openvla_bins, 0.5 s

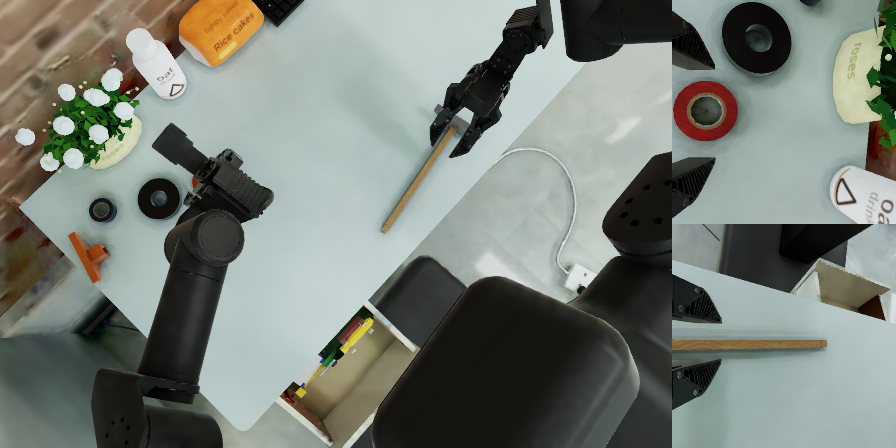R 196 -148 960, -30 57 77, -82 -56 9, 34. L -240 -85 980, -39 -15 91, 60 -79 12, 80. Camera 998, 0 -17 -99

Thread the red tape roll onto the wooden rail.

128 128 128 128 128 128 80 126 126 130 127 127 128 190
